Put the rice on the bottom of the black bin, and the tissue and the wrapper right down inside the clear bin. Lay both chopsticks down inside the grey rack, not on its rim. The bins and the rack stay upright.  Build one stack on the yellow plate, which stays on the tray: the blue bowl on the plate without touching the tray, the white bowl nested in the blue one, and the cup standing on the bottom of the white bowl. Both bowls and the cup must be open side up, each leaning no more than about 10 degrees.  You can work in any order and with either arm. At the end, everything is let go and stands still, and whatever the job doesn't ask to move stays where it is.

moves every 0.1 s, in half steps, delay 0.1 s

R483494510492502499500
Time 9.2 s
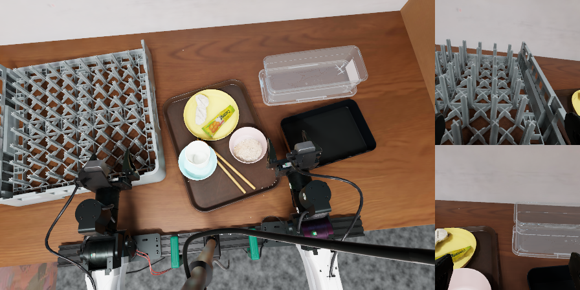C573 R542683313480509598598498520091 L424685303493513599599488508091

R466488521482504500500
R451492532470510499493
R454478542468520501493
R455480548468526503493
R457480550468528503500
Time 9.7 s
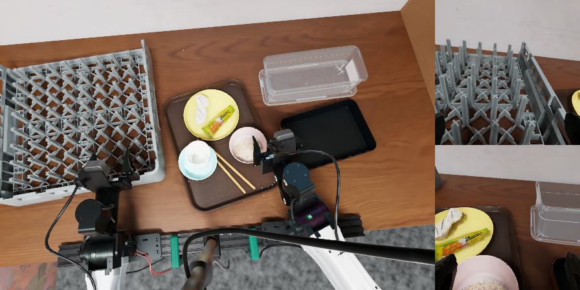C573 R529688318479535591597498523083 L424685303493513599599488508091

R451480550467526505494
R445478549467524507500
R437476548469522509494
R433480548469520509500
R427478549471520511494
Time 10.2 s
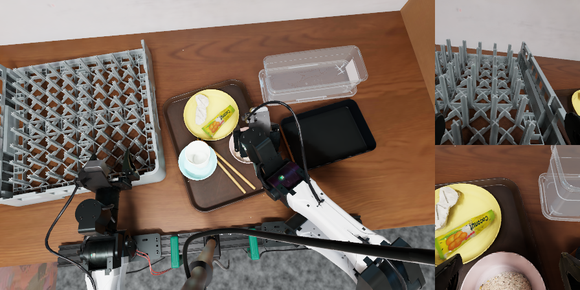C573 R518691326491564576599498513074 L424685303493513599599488508091

R425482551469518509500
R421486549467518509494
R415488548467516511500
R409492546467514513495
R410496544465512513500
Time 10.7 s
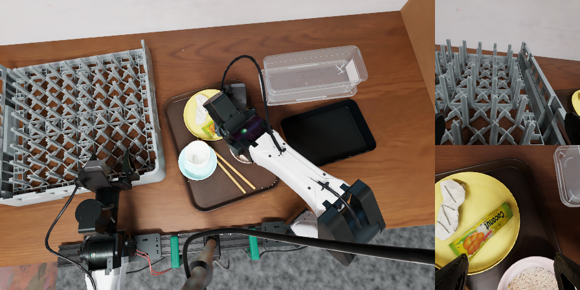C573 R505692334502584555600496503065 L424685303493513599599488508091

R431494532479508512500
R437504526483508512500
R446510521481506510500
R443514525481506508500
R452514520485506507500
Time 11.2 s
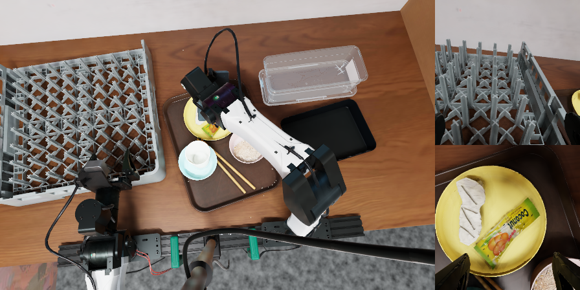C573 R495695339503592539600497499064 L424685303493513599599488508091

R465514513491504507495
R475512510495504506495
R479512506497502506500
R481512506498502504500
R483514506
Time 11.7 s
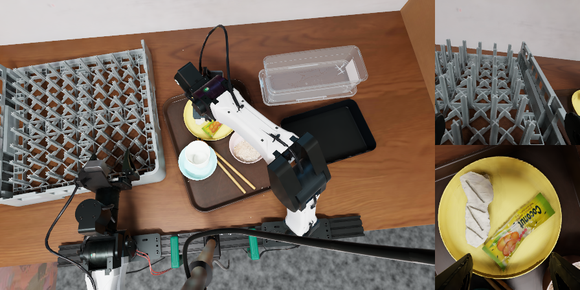C573 R493699340503594533600498497060 L424685303493513599599488508091

R483516506498502504500
R483516506
R486514505
R487508505
R487506505
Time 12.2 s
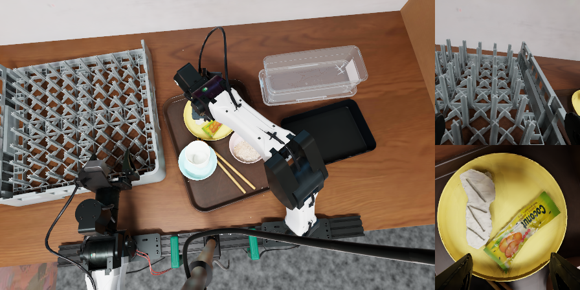C573 R492701340503595533600498497060 L424685303493513599599488508091

R490506503
R490506503
R490506503
R490506503
R490506503
R492506503
R492502503
R492498501
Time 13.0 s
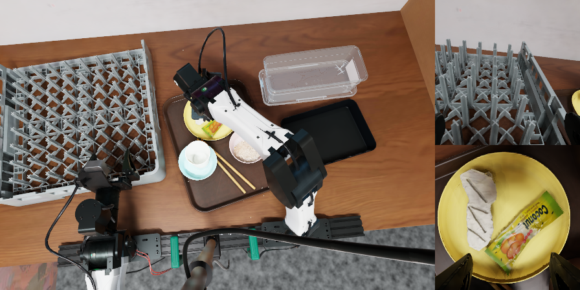C573 R492702341502595532600499496060 L424685303493513599599488508091

R492496503
R494496503
R492496503
R494496503
R494496501
R494494501
R494496501
R494494501
R476506520504496502500
R456516540506494505500
R447536547506492505500
R448548543504490502500
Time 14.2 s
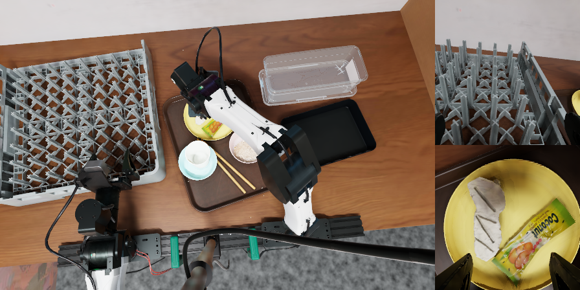C573 R487706346500594534600501496060 L424685303493513599599488508091

R457544532502490500500
R472540519500492498500
R483534508500492498500
R487530505500492498500
R492530499498494498500
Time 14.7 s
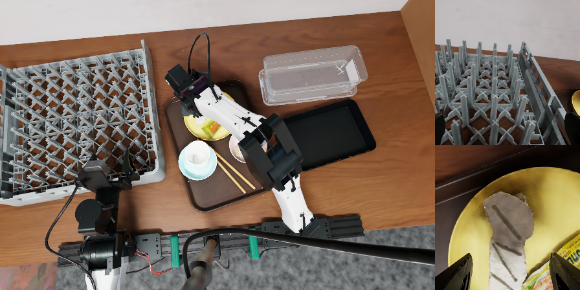C573 R482716350500594534600501498060 L424685303493513599599488508091

R497534494496494496500
R499528492496494496500
R501528490496494496500
R501528490496494496500
R501530490496494496500
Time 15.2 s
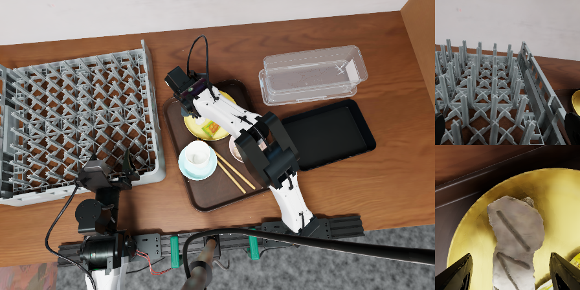C573 R482719351499594534600501499060 L424685303493513599599488508091

R501532490496494496500
R503530490496494496500
R503524488496494496500
R503518488496496496500
R503514490496496496500
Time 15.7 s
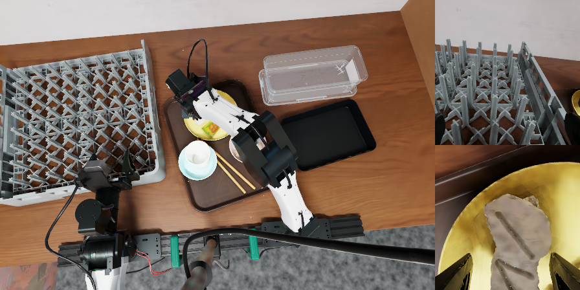C573 R482722350499594533600501499060 L424685303493513599599488508091

R501514490496496496500
R501512492498496496500
R501510492498496496500
R501510492498496496500
R501510492498496496500
R503510492498496496500
R503510492498496496500
R503510492498496496500
R503510492498496496500
R503510492498496496500
R503508494
R502506496
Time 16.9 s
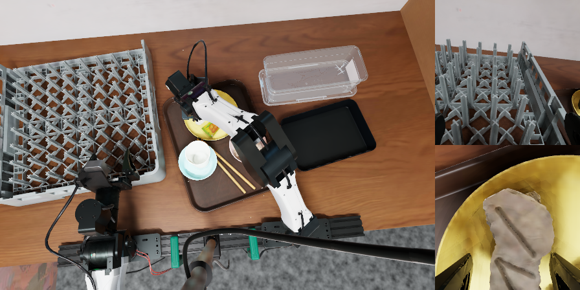C573 R482723349500595533600500500060 L424685303493513599599488508090

R502504498
R502504500
hold
hold
hold
hold
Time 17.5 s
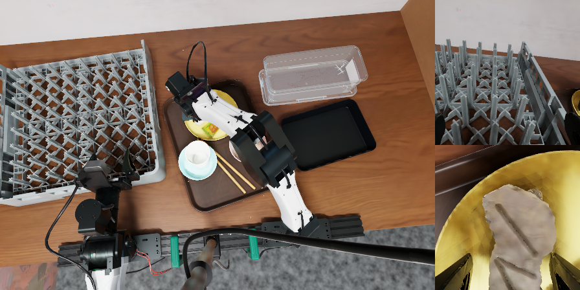C573 R482724349500595532600499501060 L424685303493513599599488508090

hold
R500498500 L524482500496506502500
R500496502500502500500 L550466499494512503500
R500496502 L542458498496508504500
R500496502500502502495 L540452502493504505500
R500494502502500502495 L548468502485504507500
R500494502500500502490 L554476505483506508500
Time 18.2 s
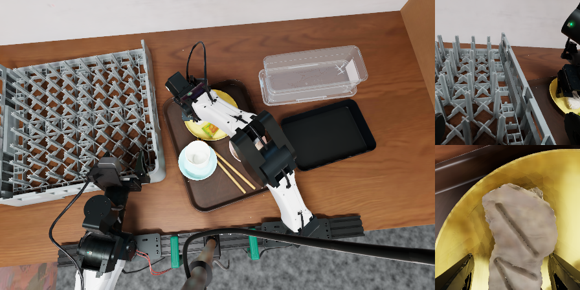C573 R482724349500595532600499501055 L438684303508524597599491494090

R495466506504500504490 L548474506485502507500
R493436509507502507490 L543472508487502505500
R489406515511502509490 L552470507486504505500
R482396524515502513490 L537470508492502503500
R480372524519502516490 L547470508490504503500
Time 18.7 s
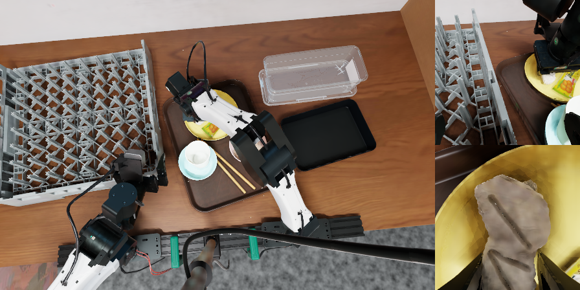C573 R482722349502595531600498501036 L451685303515539591599496485090

R486360517517500516490 L562472508486508503500
R491362513515500513490 L570472509486510503500
R511372507513508513490 L573480511484512502500
R534384501509516513490 L575486509484512502500
R542400498507518513490 L572488509486512501500
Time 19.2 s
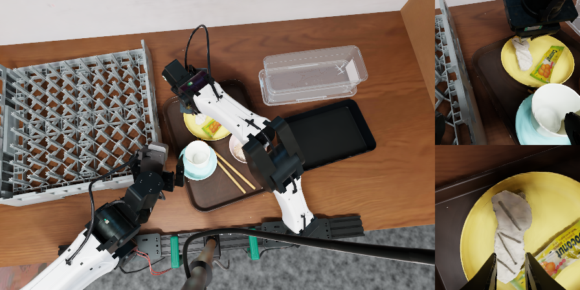C573 R484706347501595532600499501017 L464686303520554582597500476090

R551400515510528517492 L550510503488510501500
R564404528510536519493 L530530499490506501500
R559414530508536519495 L522534496492506501500
R561416536510540521495 L516524498496504500500
R565416538510544523500 L508516497
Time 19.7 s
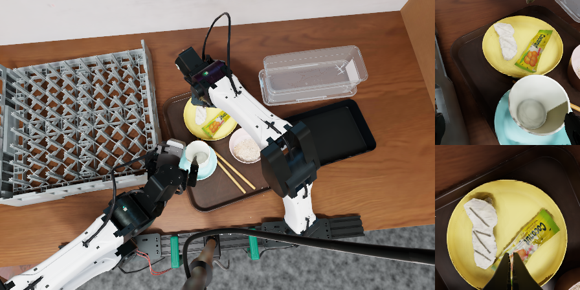C573 R494697349503595532599503484000 L470692303522561577596501472090

R553422533510538523500 L506504499
R559436536508542521500 L506502499
R563452534504544518500 L506502499
R552458529504536516505 L506502499
R559460534504540516500 L506502499
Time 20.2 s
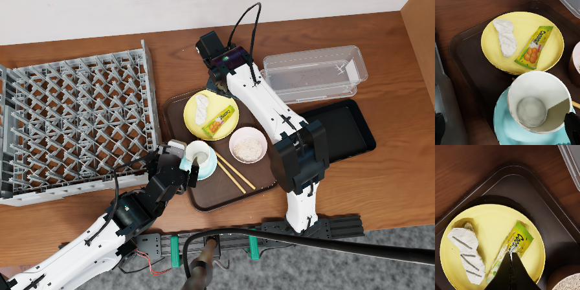C573 R507693355505595531591508460000 L470692303522561577596501472090

R565464534502544518500 L506502499
R553466531502538516500 L506502499
R559472532502540516500 L504502498
R565476532502542516500
R552476527503536514500
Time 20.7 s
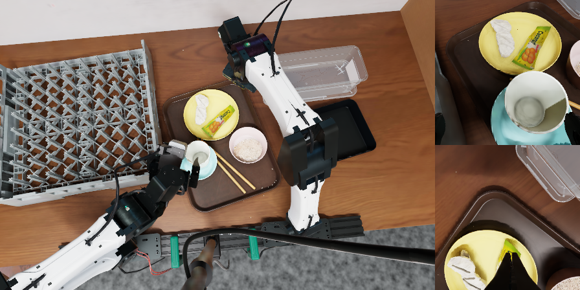C573 R518690360506595529580513441000 L471692303523560576596501471090

R561474530503540514500
R567474532502544516500
R554478529503536514500
R563478530503540514500
R567478530502544516500
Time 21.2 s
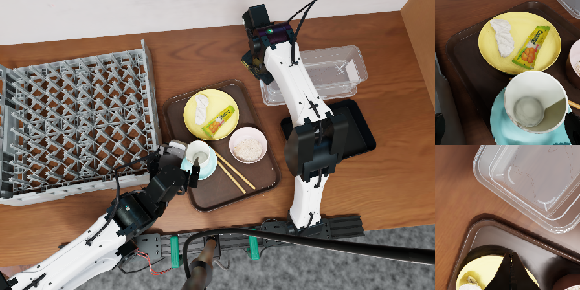C573 R530689364508596526564516425000 L471692303523561576596501471090

R552480527505536514500
R563482530505540514500
R567482530503544514500
R554482525503536514500
R564488528503540514500
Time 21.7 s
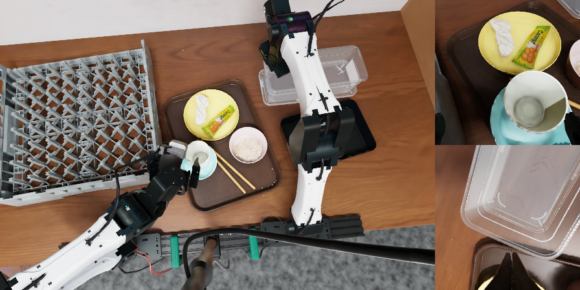C573 R543688370508597524543518412000 L471692303523561576596501471090

R568492528503544514500
R556490525503536512500
R554514519497536512500
R548532519493534511500
R539532518493528509500
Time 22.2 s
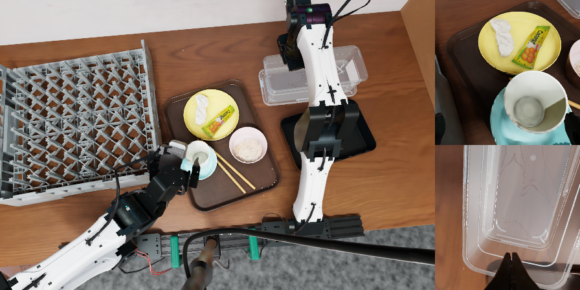C573 R552692374508598519524516404000 L471692303523561576596501471090

R531546511489522507500
R520552506487516507500
R514544503489512507500
R514548499489510505500
R514542499492510503500
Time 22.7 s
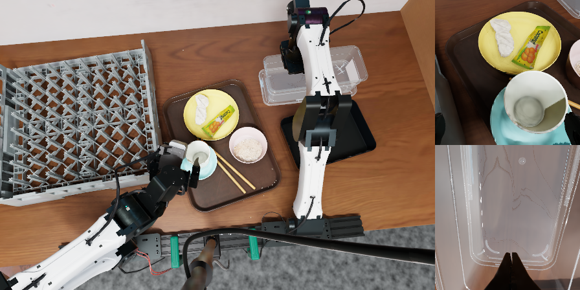C573 R555706374507599507517506402000 L471692303523561576596501471090

R512540497492510503500
R513538495494508503500
R512534497494508503500
R513528495494508503500
R513524495496508504500
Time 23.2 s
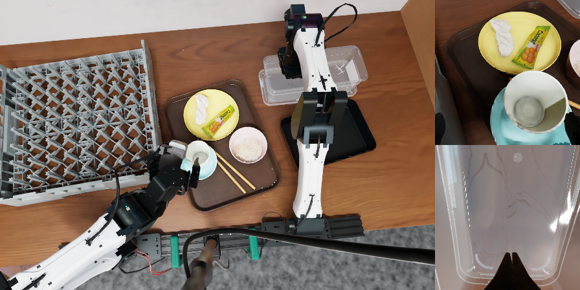C573 R555713374507600502517500401000 L471692303523561576596501471090

R512520497498508504500
R512516497498508504500
R513516495496508504500
R514516495496508502500
R514516497498508502500
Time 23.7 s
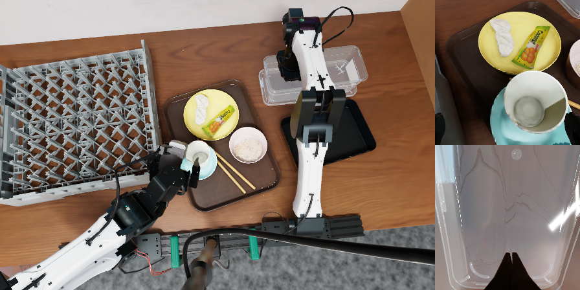C573 R555717374507600500517499401000 L471692303523561576596501471090

R514512497498508502500
R514508497498508502500
R514506495498508502500
R514502497500508502500
R514500497500508502500
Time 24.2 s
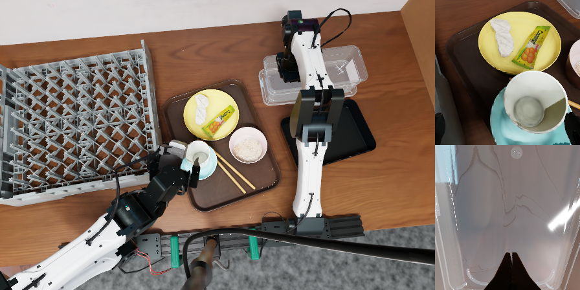C573 R555719374507600499517498401000 L471692303523561576596501471090

R514500497500508502500
R514498497500508502500
R514498497500508502500
R514498497500508502500
R514498497500508502500
R514498497500508502500
R510498497500508502500
R506498499
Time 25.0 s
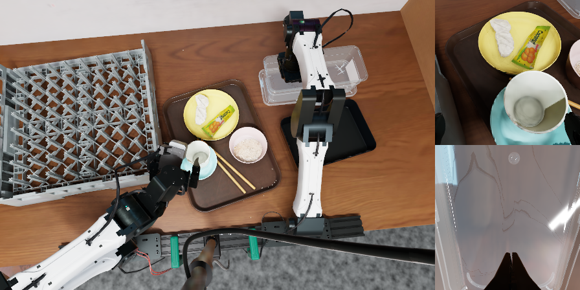C573 R557719374507600499514498401000 L471692303523561576596501471090

hold
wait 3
R499448506510500501500
R499400514522500500500
R499354516532500501500
R500360520532500501500
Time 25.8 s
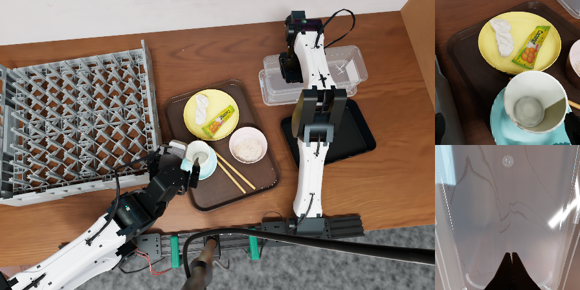C573 R557715373506600501513500401000 L471692303523561576596501471090

R500340518536500499500
R489356505532494497514
R479364492532488497506
R456386482529474495500
R436416472523462490500
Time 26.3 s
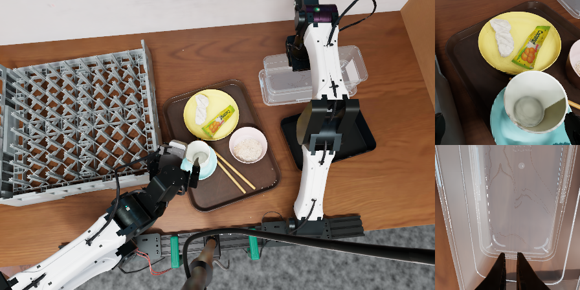C573 R555691373506598520516519403003 L471692303523561576596501471090

R415458468515452487510
R409482467509448485510
R440484476507460485506
R444482477507460485507
R440480478510458483506
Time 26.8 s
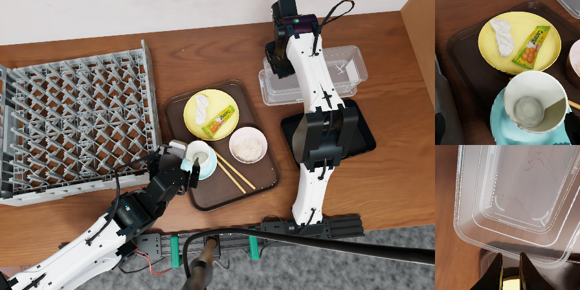C573 R541692368504597523539520410016 L471692303523561576596501471090

R450476481511464485500
R440478480511460485506
R436480476511456485506
R448476481511464487500
R442478478511460487507
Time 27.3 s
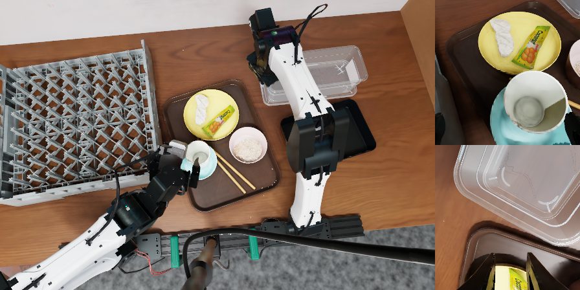C573 R528695364504597525561518423023 L471692303523561576596501471090

R438478480511458485507
R448476481511464487500
R444490481509462487506
R446502481505462484506
R448504481505464484500
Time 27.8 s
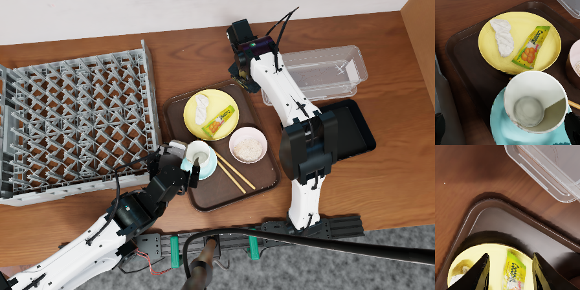C573 R517699361503596527577515438035 L471692303523561576596501471090

R438508480505458484506
R432516476504456482506
R446512481503462484500
R440514480503460484507
R436518480505456484506
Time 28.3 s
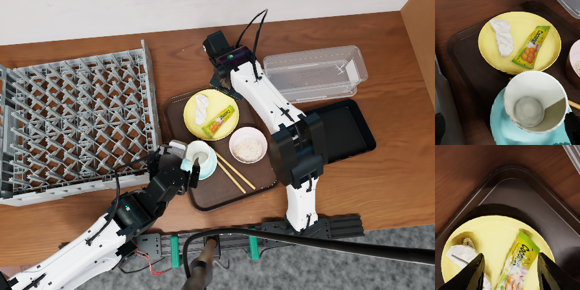C573 R504700357502596529590511457044 L471692303523561576596501471090

R447514483505464484500
R440516480505460484506
R433516484505458484506
R443514487505464486500
R445526485505464486505
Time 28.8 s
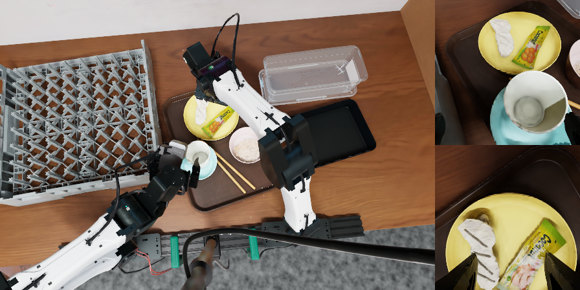C573 R492705352501596529598506480052 L471692303523561576596501471090

R447534489507464489505
R457536486505468488500
R470554479501474486500
R479556484501480488500
R485554489503484488500
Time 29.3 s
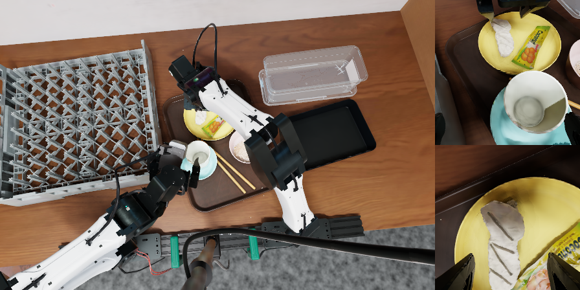C573 R484714351498595531600504496056 L471692303523561576596501471090

R489540489503488490500
R493532491503490490500
R495526493503492492500
R494526495503492492500
R495528493503492494500
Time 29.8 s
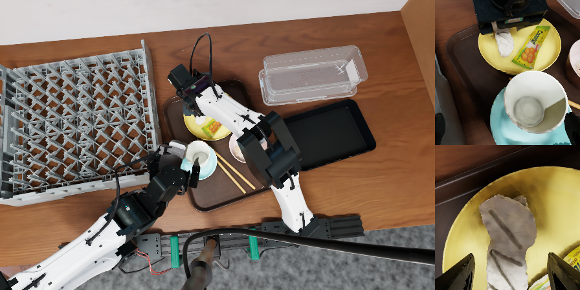C573 R483719350499595531600502498056 L471692303523561576596501471090

R495526493503492494500
R495524491503492494500
R495522491503494494500
R495520491501494494500
R495514493501494494500
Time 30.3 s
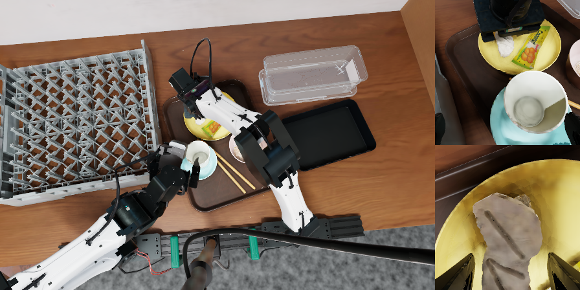C573 R483723350499595531600502498056 L471692303523561576596501471090

R493510493503494494500
R492504495503494494500
R492504495503494494500
R492502495505494494500
R492502495505494494500
R492502495505494494500
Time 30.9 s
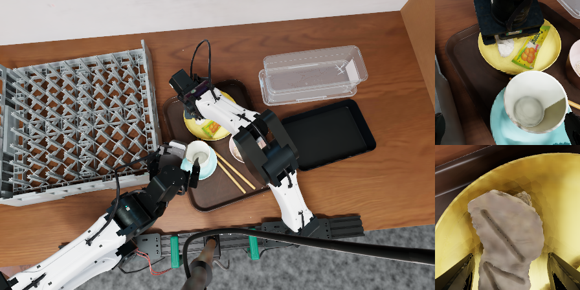C573 R483724350499595531600501499056 L471692303523561576596501471090

R492502495504494496500
R494502495502494496500
R495502493503494494500
R494500495503494494500
R494500495503494494500
R494500495503494494500
R494500495503494494495
R494500495502494496495
R494500495502494496490
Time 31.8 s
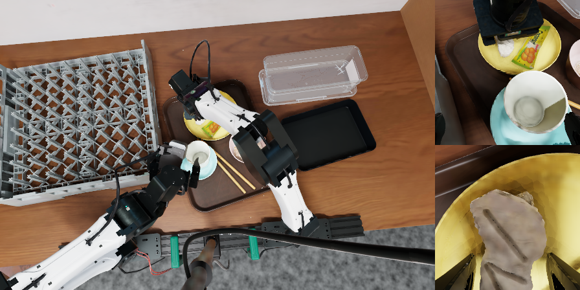C573 R483724350499595531600501500050 L471692303523561576596501471090

R498500498502496496490
R500500498502498498490
R498500498502498498490
R498500498500498498490
R498500498500498498490
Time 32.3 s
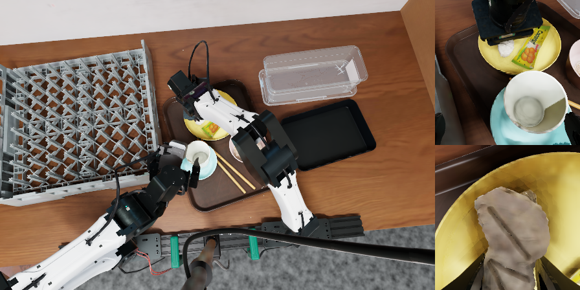C573 R483724350500595532600500501033 L471692303523561576596501471090

R498500498502498498490
R498500500502498498490
R498500500502498498490
R498500498502498498490
R498500498502498498495
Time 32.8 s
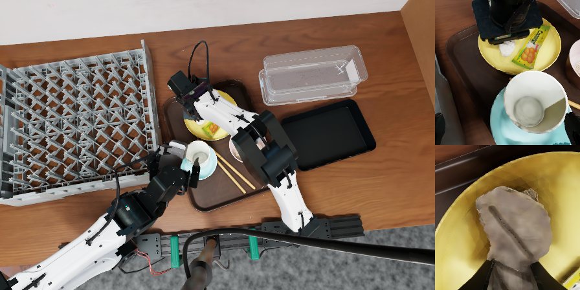C573 R483724350500595532600500501022 L471692303523561576596501471090

R498500498502498498495
R498500498500498498495
R498500498500498498505
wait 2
R493452507506500505500
R486404517511500509500
R484364519515500513500
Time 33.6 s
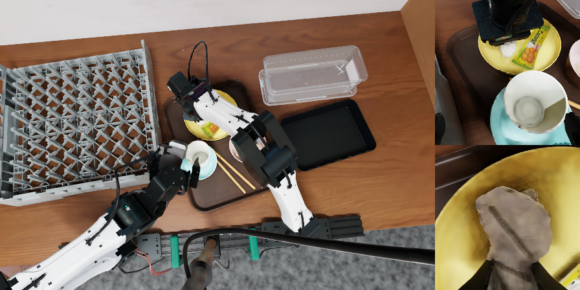C573 R484724348503596529600497501022 L471692303523561576596501471090

R482330520518500518500
R484354521520500518500
R511374511515510515500
R547396494505518511500
R567394510507532515500
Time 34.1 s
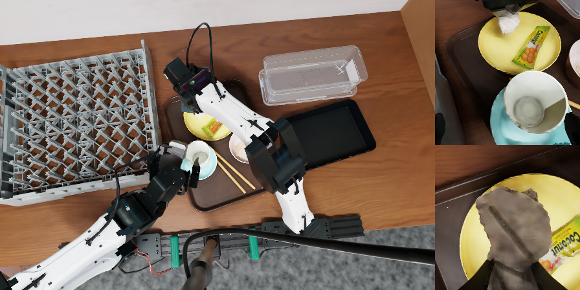C573 R485706346502595530600498500022 L471692303523561576596501471090

R573382535514544523500
R580394548514552525500
R578408547514552527500
R553426535512540523500
R553446533506540521500
